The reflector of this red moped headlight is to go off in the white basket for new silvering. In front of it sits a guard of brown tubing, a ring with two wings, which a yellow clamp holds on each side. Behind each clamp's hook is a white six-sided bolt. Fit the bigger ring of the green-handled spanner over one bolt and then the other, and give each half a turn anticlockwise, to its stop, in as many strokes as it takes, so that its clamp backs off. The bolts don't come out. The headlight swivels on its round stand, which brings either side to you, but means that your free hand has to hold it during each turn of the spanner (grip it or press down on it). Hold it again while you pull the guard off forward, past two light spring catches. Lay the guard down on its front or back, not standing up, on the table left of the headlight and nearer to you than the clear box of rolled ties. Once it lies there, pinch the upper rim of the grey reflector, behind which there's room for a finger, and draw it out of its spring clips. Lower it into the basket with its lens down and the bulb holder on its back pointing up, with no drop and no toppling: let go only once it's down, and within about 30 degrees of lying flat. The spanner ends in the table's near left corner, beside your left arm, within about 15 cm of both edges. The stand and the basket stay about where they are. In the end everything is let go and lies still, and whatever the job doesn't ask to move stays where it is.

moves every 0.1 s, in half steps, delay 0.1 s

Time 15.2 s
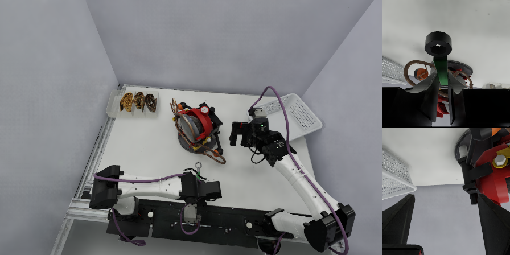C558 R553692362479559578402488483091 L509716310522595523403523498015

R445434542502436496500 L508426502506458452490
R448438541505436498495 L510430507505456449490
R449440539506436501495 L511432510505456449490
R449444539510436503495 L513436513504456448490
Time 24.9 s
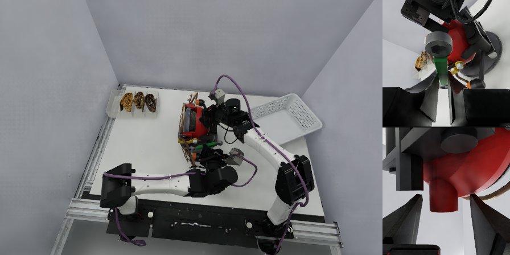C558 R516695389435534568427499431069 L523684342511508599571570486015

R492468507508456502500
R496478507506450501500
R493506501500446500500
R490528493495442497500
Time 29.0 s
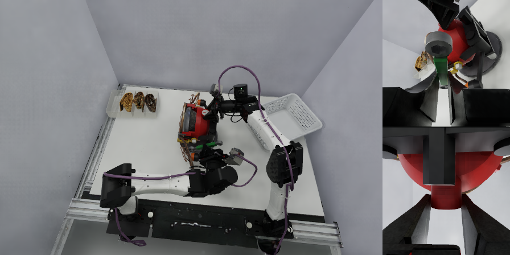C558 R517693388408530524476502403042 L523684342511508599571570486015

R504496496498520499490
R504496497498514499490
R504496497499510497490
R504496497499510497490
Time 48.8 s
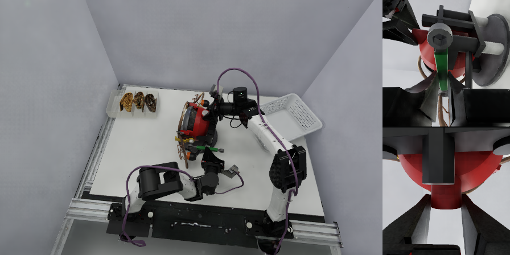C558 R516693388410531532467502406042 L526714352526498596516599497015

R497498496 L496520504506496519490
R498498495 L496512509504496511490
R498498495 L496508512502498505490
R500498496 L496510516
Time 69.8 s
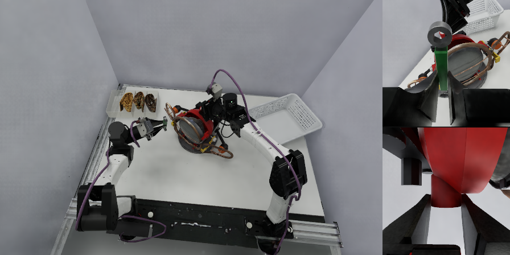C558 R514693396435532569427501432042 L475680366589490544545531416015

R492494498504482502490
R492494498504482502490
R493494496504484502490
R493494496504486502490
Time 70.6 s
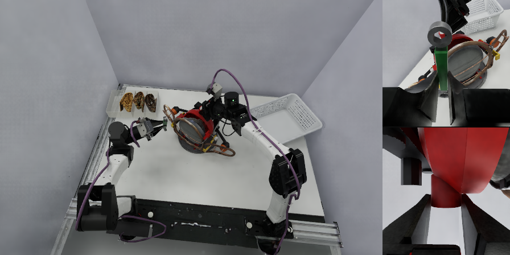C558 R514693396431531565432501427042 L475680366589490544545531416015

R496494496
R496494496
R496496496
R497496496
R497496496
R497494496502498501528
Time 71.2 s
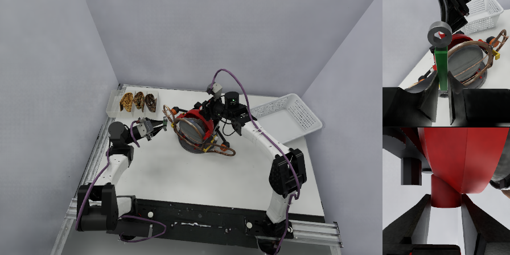C558 R514693396431531565432501427042 L475680366589490544545531416015

R497496496502498501528
R496496498499500502524
R502496501498506504500
R503498504498508504500
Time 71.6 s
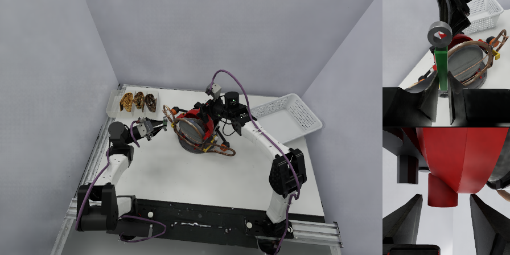C558 R513693395428531562436503424069 L475680366589490544545531416015

R504496504498508504500
R504496504498508504500
R504490504498522504500
R504484504499536502500
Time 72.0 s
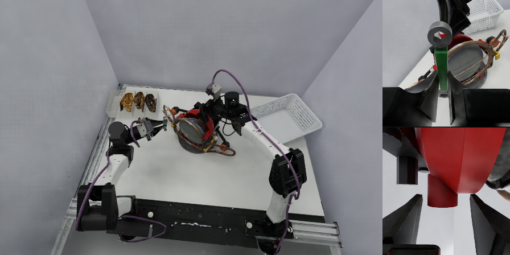C558 R513693395429531563434501425069 L475680366589490544545531416015

R508484506501548503500
R506484501501552503500
R510492503501556503500
R517500506501558503500
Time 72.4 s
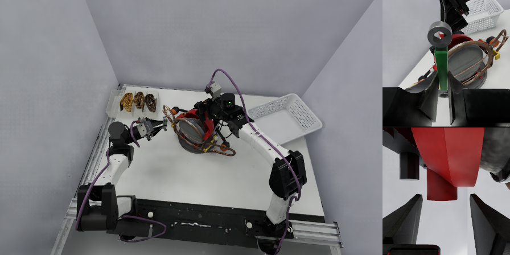C558 R512690396443531576420501440069 L475680366589490544545531416015

R522506509500560500500
R522508509500562500500
R523508507500562500500
R522508509500562500500
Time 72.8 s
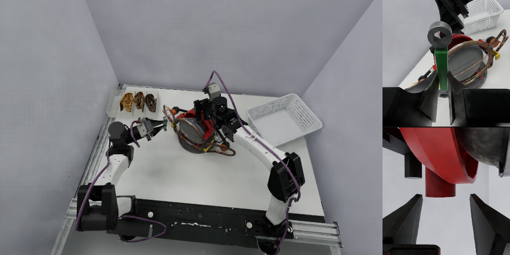C558 R512689396464530588407500462069 L475680366589490544545531416015

R523508512498562499500
R522516513496564498500
R521532513493564496500
R523546507489564495500
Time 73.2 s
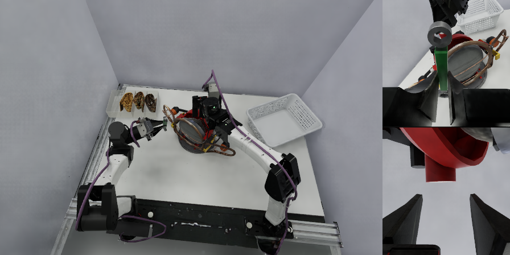C558 R512684398487526596401497487069 L475680366589490544545531416015

R523550503490562493500
R527546500490562493500
R526550497491548491500
R524556496492532489500
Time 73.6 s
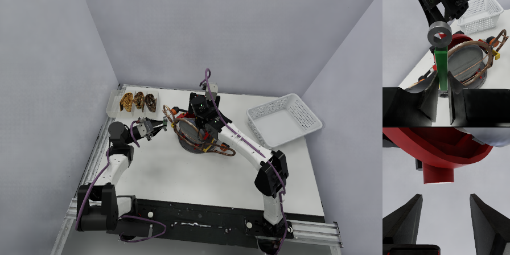C558 R512684400510528596401494512069 L475680366589490544545531416015

R525564495491520487500
R519556498491514487500
R514558498491510487500
R513558497489508486500
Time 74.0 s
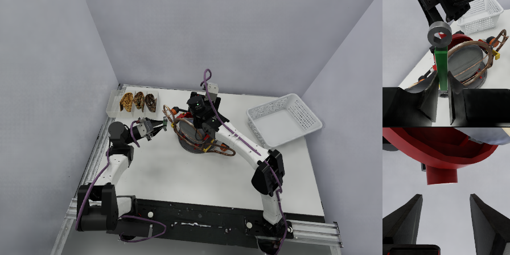C558 R514685400515528595402493518069 L475680366589490544545531416015

R510556498489506486500
R510558498489506486500
R510556498489506486500
R508552497491506487500
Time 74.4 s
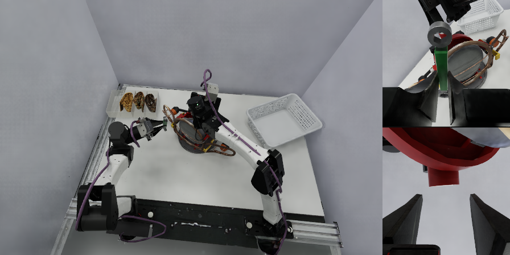C558 R515688400518529594402496520069 L475680366589490544545531416015

R506540496494504490500
R504520496496502494500
hold
R498492499
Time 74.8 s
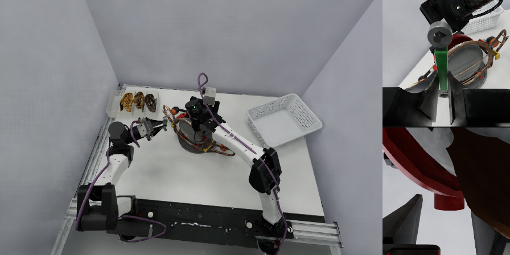C558 R516694400520531593402501521069 L475680366589490544545531416015

R497490501
R497490501
R497492501
R497492501
R499492502
R499492502
R499492502
R499492502
R499492502502500501460
R499492502502500501460
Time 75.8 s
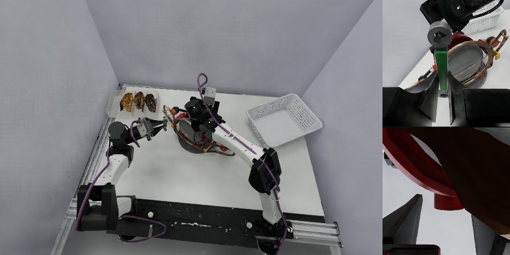C558 R516694399521531593402501521058 L475680366589490544545531416015

R499492502502500501470
R506492501501502498487
R506492501501502498487
R506492501501502498487
R501492503501484498490
R497492505501468498490
R490492506502452496490
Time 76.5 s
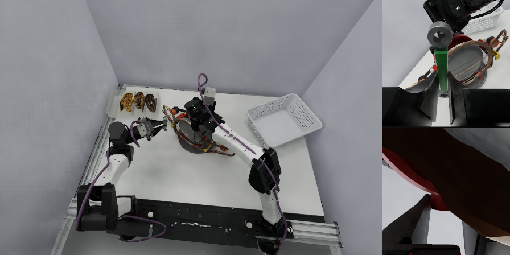C558 R515694400515530594401500516042 L475680366589490544545531416015

R480492504501440498490
R479492503501434498490
R477492502501432498490
R475494501501430498490
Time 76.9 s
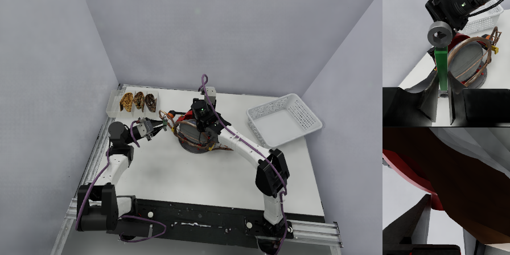C558 R513694400495530595400501495042 L475680366589490544545531416015

R476494499501428498490
R474494498503426499490
R473494496503426499490
R472494493504426500490
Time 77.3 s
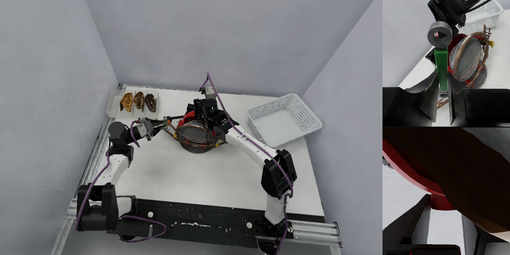C558 R511694399470532590405501468042 L475680366589490544545531416015

R473494491504426500490
R474494489505426503490
R472492488505426503490
R473494487505426503490
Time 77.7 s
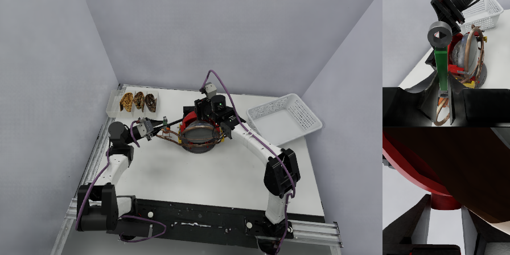C558 R509694398446533577418501442042 L475680366589490544545531416015

R474492485505426503490
R480492486505442503490
R484492487505458503490
R487492489504472504490
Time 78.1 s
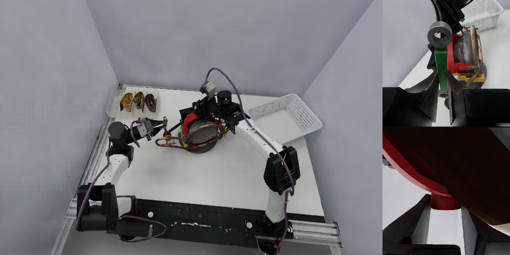C558 R507694397430533564433501426042 L475680366589490544545531416015

R489492490504478504490
R489492490504480504490
R491492491503480504490
R491492491503482504490
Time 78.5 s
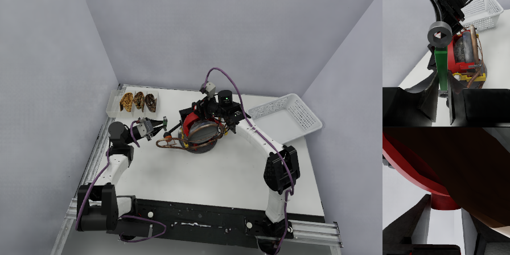C558 R507694397428532562435501424042 L475680366589490544545531416015

R491492491503484504490
R491494491503488504490
R493494492501492503490
R493494492501494503490
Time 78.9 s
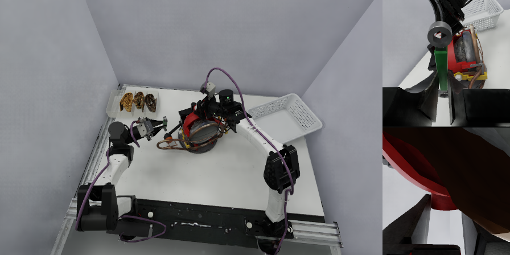C558 R507694396425531559439501421042 L475680366589490544545531416015

R493494492
R493494492
R493494492
R495494493
R495494493
R495494493
R495494493
R493494492 L518522491513502506490
R493494492 L536544482525504513490
R493494492 L536546482525504513490
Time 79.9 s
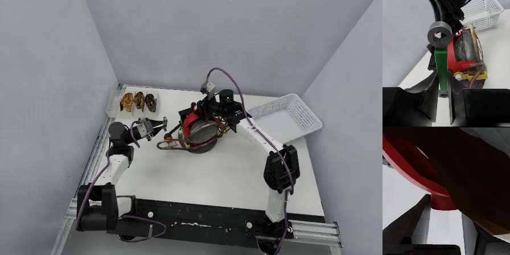C558 R507694396425531558439501421042 L477683364590491543543532416015

R493494492 L541544485535502515490
R495494493 L538536492543498517490
R494494495 L532532494541498516490
R493494492 L532530494539498515490
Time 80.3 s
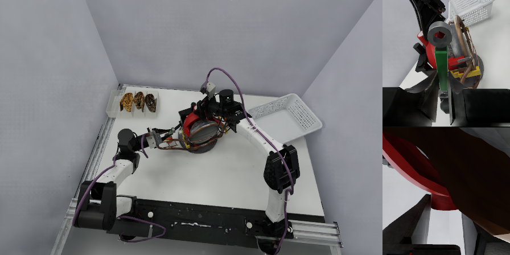C558 R507694396425531558439501421042 L484693359593494537536544418015

R494494495 L524520501538496513490
R493494492 L523518498535496511490
R495494493 L521514499531496509490
R494494495 L515506501530496506490
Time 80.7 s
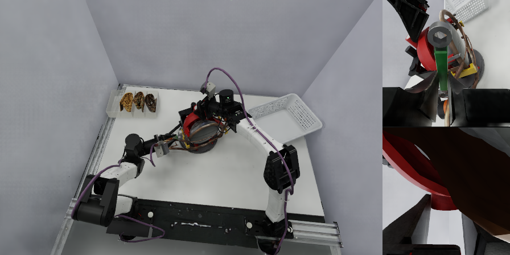C558 R507694396425531558439501421042 L488699358593495535532555423015

R494494495 L512498504525496504490
R495494493 L512492508521496502490
R495494493 L515488510515498501490
R495494493 L513486509513498500490
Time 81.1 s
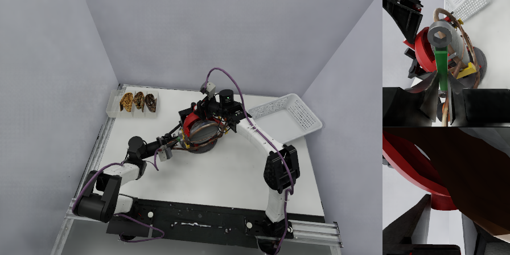C558 R507694396425531558439501421042 L490701358593495535531561427015

R495494493 L513484511512498499490
R493494492 L513480511510498498490
R495494493 L514480512510498498490
R495494493 L516480513510498498490
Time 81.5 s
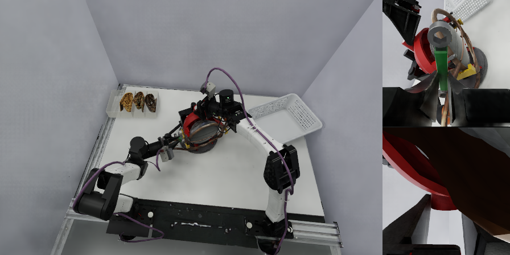C558 R507694396425531558439501421042 L491702358593495536531561427015

R495494493 L512480513510498498490
R495494493 L510480512507498499490
R495494493 L508480511507500499490
R495494493 L506480510507500499490
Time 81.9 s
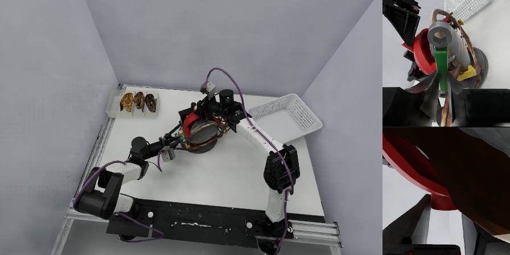C558 R507694396425531558439501421042 L492702358593495536531562428015

R495494493 L506480510507500499490
R493494492 L506482510507500499490
R495494493 L504488506
R495494493 L500496504
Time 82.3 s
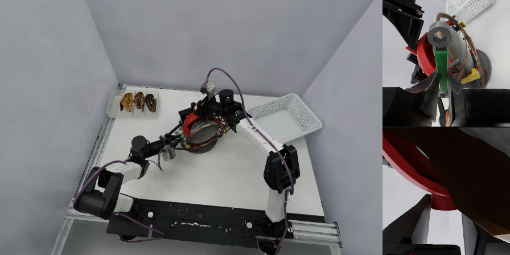C558 R507694396425531558439501421042 L493700359593494535531564430015

R494494495
R493494492
R494494495
R495494493
R494494495
R494494495 L500496500
R494494495 L502492501503498499490
R495494493 L502492501
R495494493 L502494501
R494494495 L504494500
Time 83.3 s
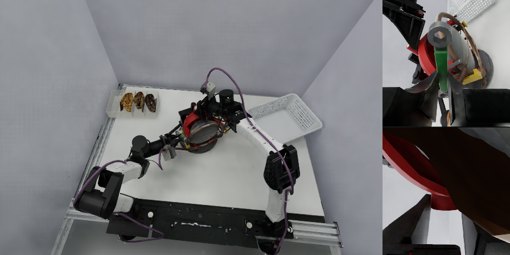C558 R507694396425531558439501421042 L493700360593494536532564430015

R494494495 L504494500
R494494495 L506494501
R495494493 L506494501
R494494495 L508496502
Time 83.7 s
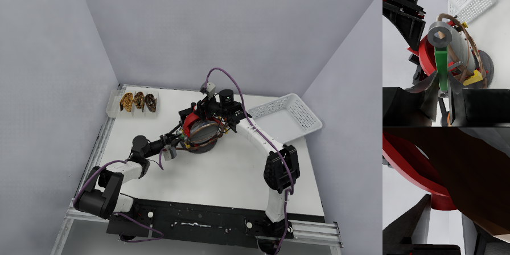C558 R507694396425531558439501421042 L493699360593493536532565431015

R494494495 L510498503
R494494495 L511500505
R495494493 L510502507
R494494495 L513502506
